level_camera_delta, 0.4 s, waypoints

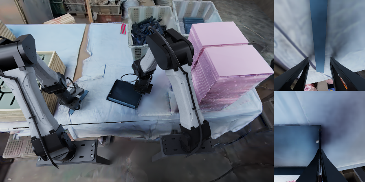R 59 736 415, 0 100 1, 94 1 -34, 4. L -349 754 328, 0 100 0, 91 0 -40, 53. Camera 768, 3 86 51, 100 -4 0

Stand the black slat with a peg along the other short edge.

R497503500500500500540 L502504496499500499447
